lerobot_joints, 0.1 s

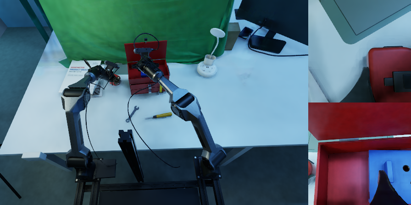R joints 40 133 -131 -28 59 43, 519 10 179, 67 2 -74, 4 -100 1, 34. L joints -6 129 -98 -23 34 43, 548 216 30, 46 -26 -85, -49 -87 -1, 66. Camera -199 -25 914, 54 -1 -84, -2 -100 0
{"right_j1.pos": 40.0, "right_j2.pos": 133.3, "right_j3.pos": -131.0, "right_j4.pos": -28.1, "right_j5.pos": 58.9, "right_j6.pos": 43.3, "right_grip.pos": 34, "left_j1.pos": -6.2, "left_j2.pos": 129.3, "left_j3.pos": -98.0, "left_j4.pos": -22.7, "left_j5.pos": 34.4, "left_j6.pos": 43.4, "left_grip.pos": 66}

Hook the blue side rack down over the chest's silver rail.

{"right_j1.pos": 39.1, "right_j2.pos": 137.7, "right_j3.pos": -139.2, "right_j4.pos": -26.3, "right_j5.pos": 61.6, "right_j6.pos": 40.9, "right_grip.pos": 34, "left_j1.pos": -6.2, "left_j2.pos": 129.3, "left_j3.pos": -98.0, "left_j4.pos": -22.7, "left_j5.pos": 34.4, "left_j6.pos": 43.4, "left_grip.pos": 25}
